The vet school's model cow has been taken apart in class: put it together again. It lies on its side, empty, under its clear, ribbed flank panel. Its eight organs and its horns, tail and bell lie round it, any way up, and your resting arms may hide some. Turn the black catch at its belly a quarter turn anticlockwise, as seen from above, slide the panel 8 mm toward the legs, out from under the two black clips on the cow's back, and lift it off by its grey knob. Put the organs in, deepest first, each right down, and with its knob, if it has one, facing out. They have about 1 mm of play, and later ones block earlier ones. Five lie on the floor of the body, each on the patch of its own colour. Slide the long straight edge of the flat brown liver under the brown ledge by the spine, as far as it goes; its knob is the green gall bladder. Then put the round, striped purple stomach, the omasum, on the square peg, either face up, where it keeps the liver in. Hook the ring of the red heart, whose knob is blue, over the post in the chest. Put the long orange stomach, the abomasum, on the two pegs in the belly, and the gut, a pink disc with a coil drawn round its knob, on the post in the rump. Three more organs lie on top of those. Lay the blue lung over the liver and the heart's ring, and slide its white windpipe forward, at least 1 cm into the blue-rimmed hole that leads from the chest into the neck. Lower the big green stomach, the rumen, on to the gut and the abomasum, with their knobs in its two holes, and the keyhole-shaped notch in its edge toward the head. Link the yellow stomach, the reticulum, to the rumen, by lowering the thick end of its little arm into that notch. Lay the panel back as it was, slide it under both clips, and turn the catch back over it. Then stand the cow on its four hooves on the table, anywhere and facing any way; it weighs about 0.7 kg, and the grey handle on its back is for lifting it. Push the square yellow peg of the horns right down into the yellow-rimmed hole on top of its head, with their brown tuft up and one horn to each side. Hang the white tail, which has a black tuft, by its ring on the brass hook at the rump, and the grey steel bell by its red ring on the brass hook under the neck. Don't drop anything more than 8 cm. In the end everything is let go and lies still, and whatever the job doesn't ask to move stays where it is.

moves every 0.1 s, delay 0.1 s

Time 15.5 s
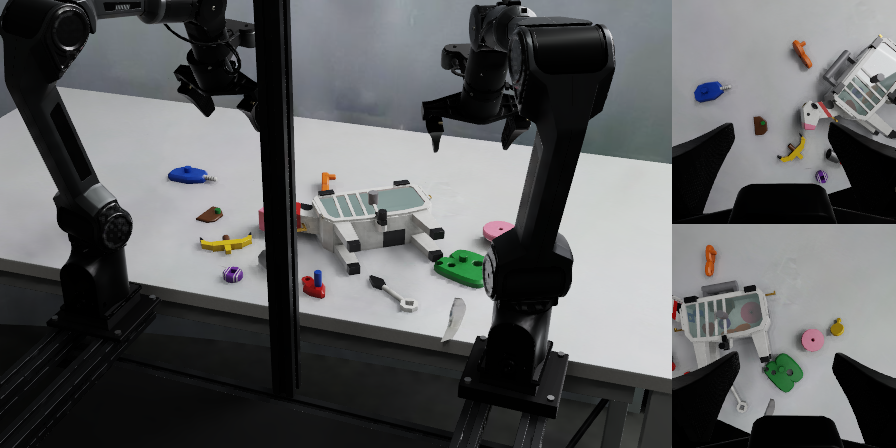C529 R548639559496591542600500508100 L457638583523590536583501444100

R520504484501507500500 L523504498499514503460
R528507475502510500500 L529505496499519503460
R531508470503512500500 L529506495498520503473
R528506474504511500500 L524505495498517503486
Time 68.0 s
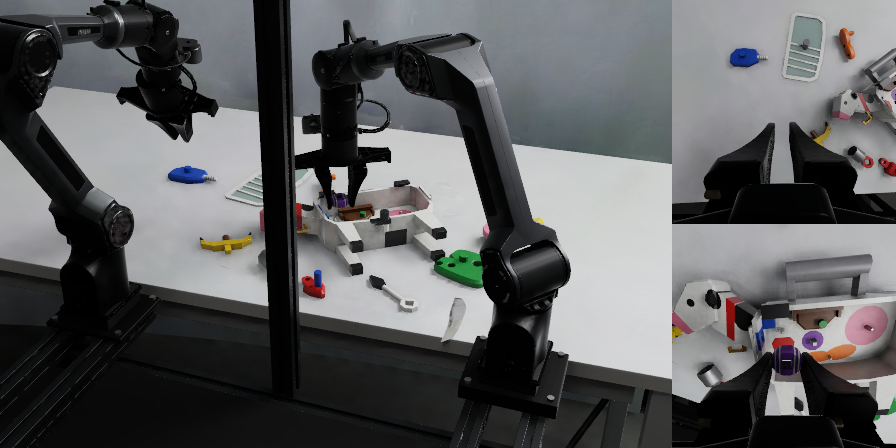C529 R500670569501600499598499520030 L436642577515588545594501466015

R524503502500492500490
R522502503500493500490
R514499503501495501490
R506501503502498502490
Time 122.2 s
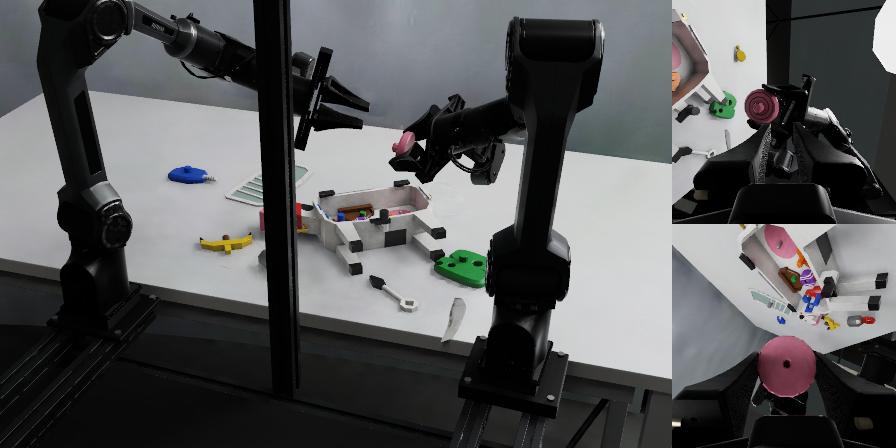C529 R522642559431549553463538415057 L508627559596528491527404492024

R490479497501499511490
R491480497501499510490
R492481497501499510490
R492481497502499509490
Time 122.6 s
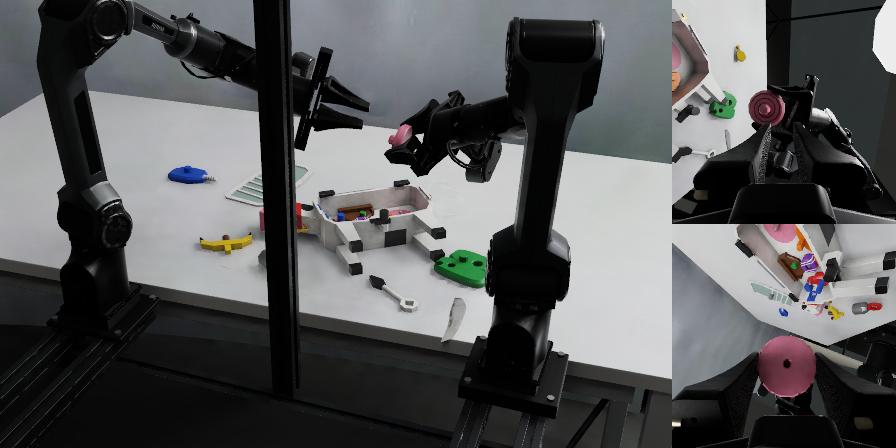C529 R521638559428544553459535416057 L508627559596528491527404492024

R492481497502499509490
R492483496502498508490
R493486496501498506490
R494489496501498505490
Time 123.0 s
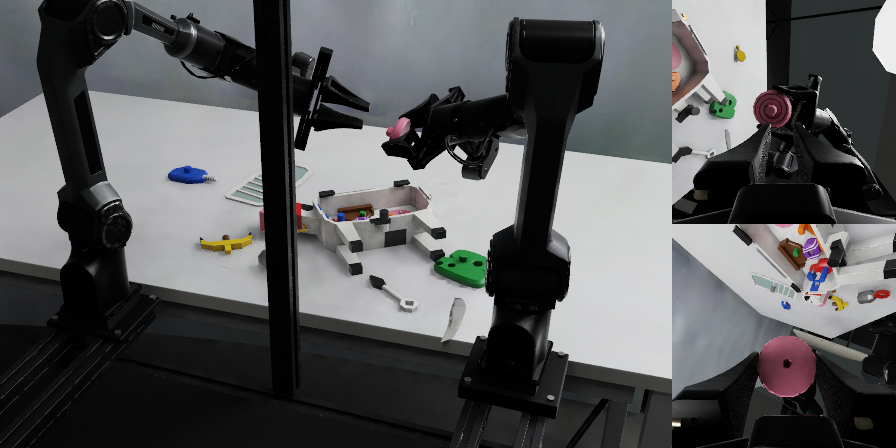C529 R520636560426540554456533416057 L508627559596528491527404492024

R495490496501498504490
R495490496502498503490
R495490496502498503490
R496492497502498503490
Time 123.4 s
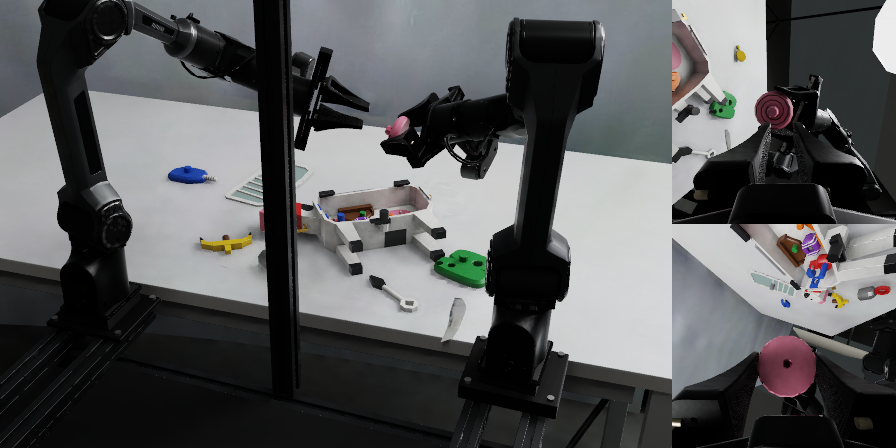C529 R519635559425539554456532416057 L508627559596528491527404492024

R497495498
R499497499
hold
hold
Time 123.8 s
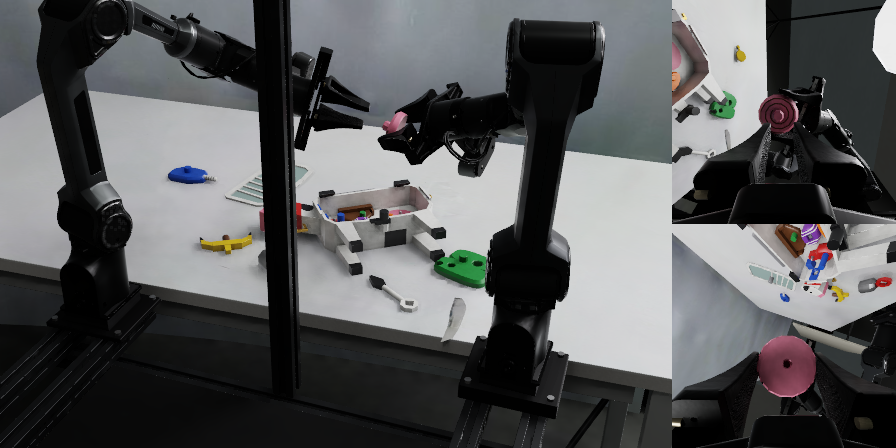C529 R518633559424536553456532416057 L508627559596528491527404492024

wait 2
L507504499
L513507498
L515507499
L514505498
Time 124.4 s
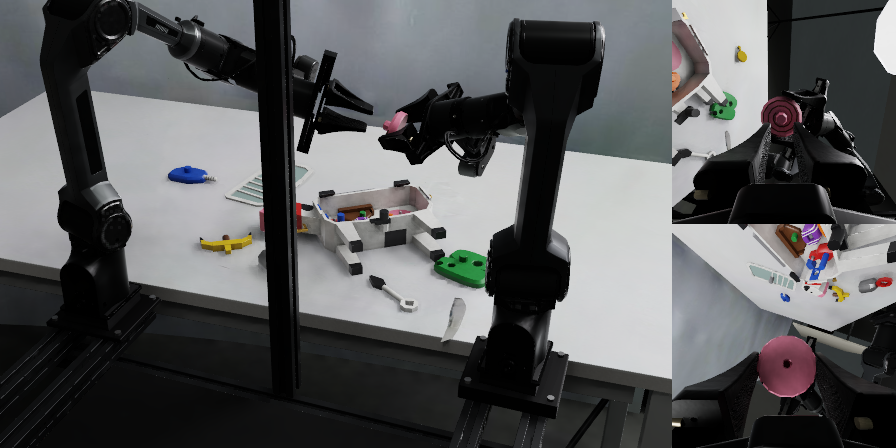C529 R518633559424536553456532416057 L510628560596528492528404493024

L512503498
L511502498
L509502498
L509501498
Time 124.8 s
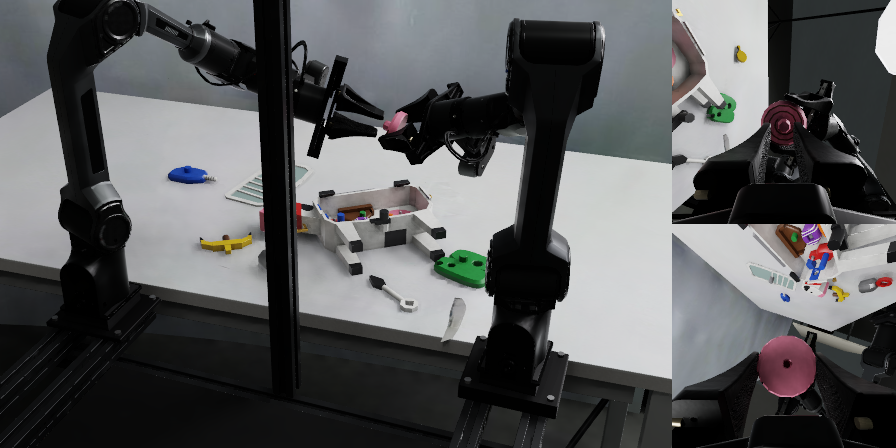C529 R518633559424536553456532416057 L514630559596528492528404493024

L509501498
L510501498
L507500498
L504499498
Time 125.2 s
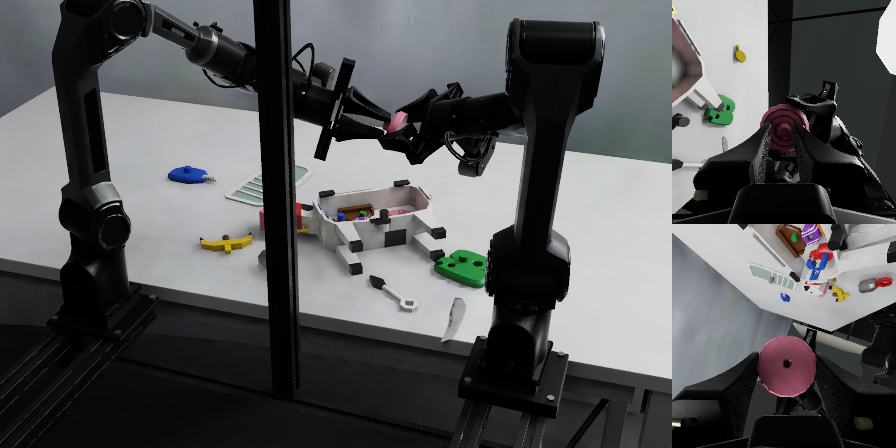C529 R518633559424536553456532416057 L516631559596528492528404493024

L502499498
L502499498
L502499498
L501499498
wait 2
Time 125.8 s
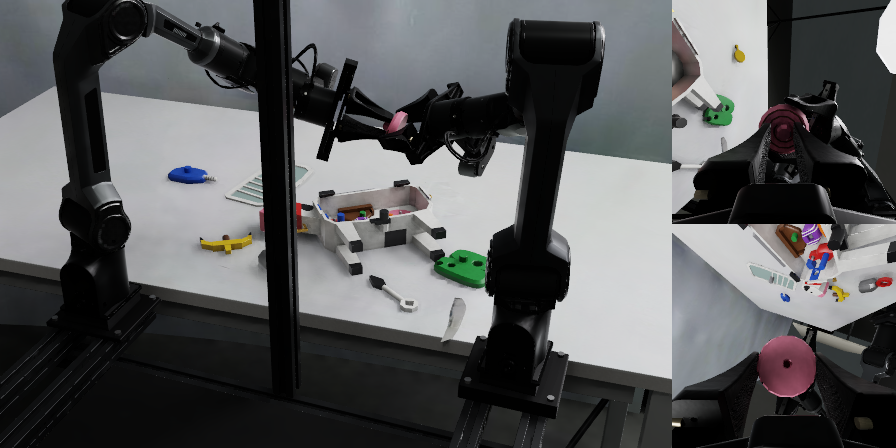C529 R518633559424536553456532416057 L517631559596528492528404493024

hold
L500499500500501500476
L500499500500501500476
L500500500499500500487
L500500500499500500487
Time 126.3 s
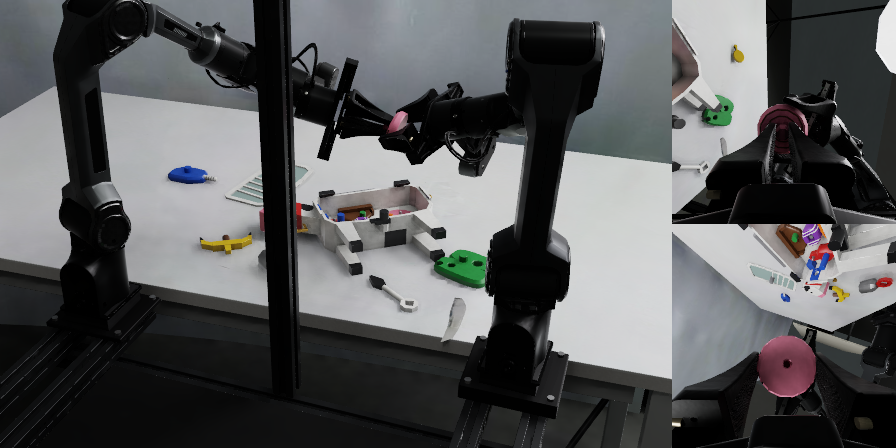C529 R519633559424536554456532416057 L517631559596528491527404492013

L499500500499501500487
hold
hold
L500500498
L500500498
L500500498
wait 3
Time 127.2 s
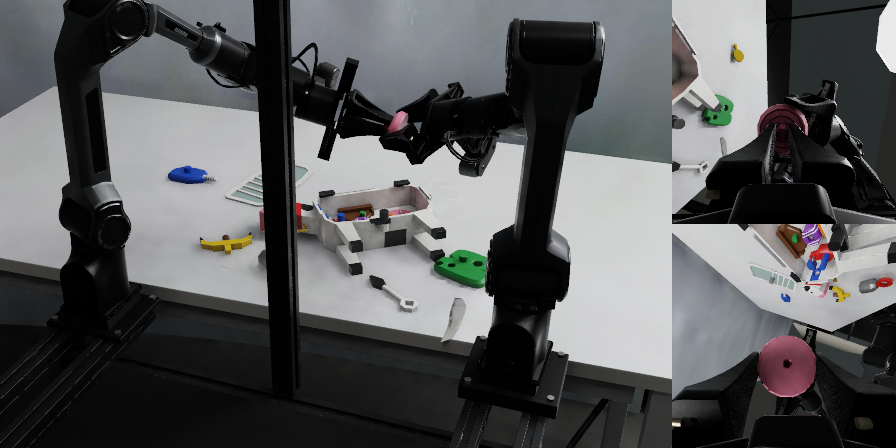C529 R519633559424536554456532416057 L518631559596528491527404493013

hold
R500500500500500500514
R500500500500500500511
R500500500500500500508
R500501500 L500501502
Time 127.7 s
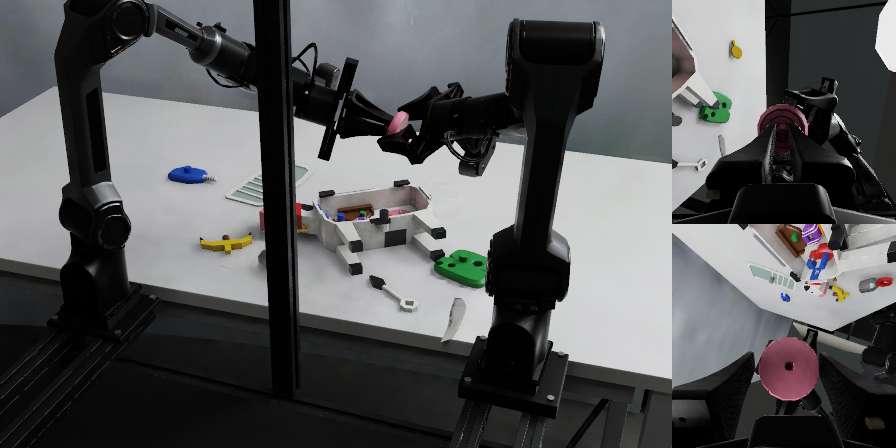C529 R519633559424536553456532416067 L518630558596527489527404493013

L500502503
L500502503
R511496492 L500502503
R522491485500500499500 L500501503
R521499478501496492500 L500501502
